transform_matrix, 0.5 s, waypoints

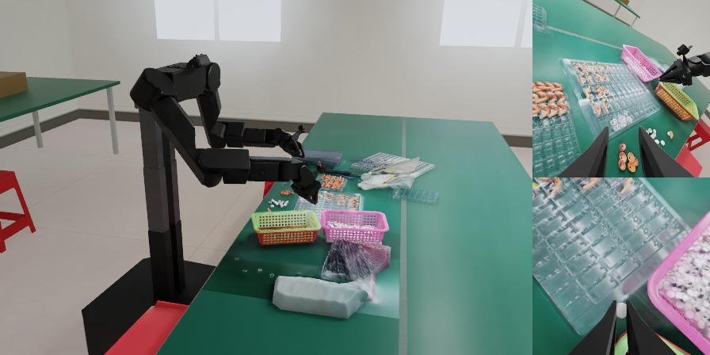R 563 -48 93, 28 43 -86, 85 -53 1, 9. L 404 313 150, 74 -62 -25, -42 -72 55, 29. Camera 989 -1731 815, -32 88 -34, 94 34 0
right matrix: 0.451 0.848 0.278 0.563 0.731 -0.530 0.431 -0.048 0.512 0.008 -0.859 0.093; gripper: 0.009
left matrix: 0.526 -0.418 0.741 0.404 0.302 -0.723 -0.622 0.313 0.795 0.551 -0.254 0.150; gripper: 0.029

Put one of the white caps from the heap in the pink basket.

right matrix: 0.780 0.419 0.464 0.669 0.363 -0.908 0.209 -0.098 0.509 0.006 -0.861 0.101; gripper: 0.005
left matrix: 0.527 -0.417 0.740 0.404 0.304 -0.721 -0.622 0.313 0.794 0.553 -0.254 0.150; gripper: 0.030
